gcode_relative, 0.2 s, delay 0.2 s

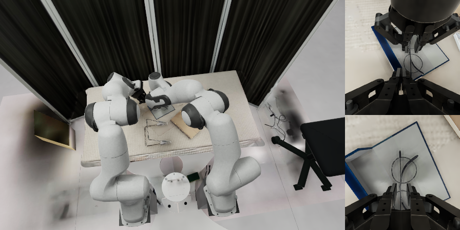R 598 65 33, 0 0 -100, -100 4 0, 19. L 628 142 65, -5 -58 -81, -100 5 3, 2. Camera -160 20 1255, 48 -3 -88, -10 -100 -2

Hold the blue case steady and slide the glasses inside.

T1 G91 G1 X-0.6 Y-0.5 Z-1.0
T2 G91 G1 X0.1 Y0.4 Z-2.2 A0.0 B0.0 C0.0 S1.4
